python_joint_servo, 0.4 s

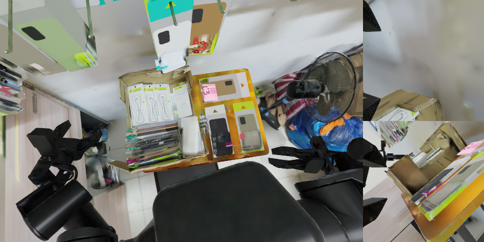R joints 14 -98 63 -94 -124 43 73, 97 -333 112, 32 92 -23, -63 3 -78, 51. L joints 20 8 29 -153 -16 69 -56, 373 347 179, 79 -18 -59, -25 -97 -3, 103. Camera 164 23 813, 21 -4 -98, -20 -98 0
right.servo_j([0.244, -1.712, 1.096, -1.637, -2.162, 0.758, 1.279])
right.gripper.move(0.051)
left.servo_j([0.353, 0.139, 0.515, -2.673, -0.277, 1.196, -0.972])
left.gripper.move(0.103)

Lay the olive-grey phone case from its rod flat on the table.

right.servo_j([0.246, -1.714, 1.099, -1.642, -2.162, 0.757, 1.279])
right.gripper.move(0.052)
